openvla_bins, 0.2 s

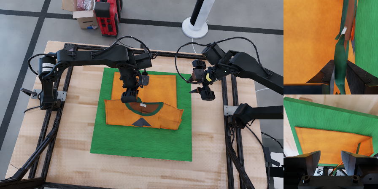R 217 -34 843, -55 37 74, 13 92 -36, 46. L -28 17 842, 22 74 64, -9 67 -74, 12. Camera 971, 1 -35 -94

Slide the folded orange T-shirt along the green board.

128 128 128 128 128 128 150 127 127 160 106 133 129 0
